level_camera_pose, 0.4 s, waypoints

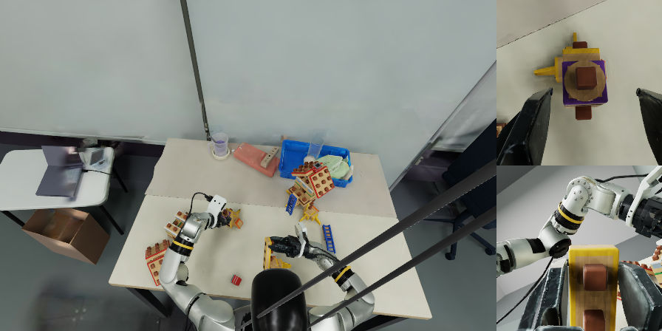R 97 789 347, -96 -29 2, -12 46 88, 31. L -70 861 488, 42 71 57, 83 -5 -55, 54. Camera 1016, 2 75 66, 100 -3 0
R524697337404471502488546588031 L483715372542571557583495445054

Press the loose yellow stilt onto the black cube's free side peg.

R524697337404471502488546588000 L482716374536572560586500449055
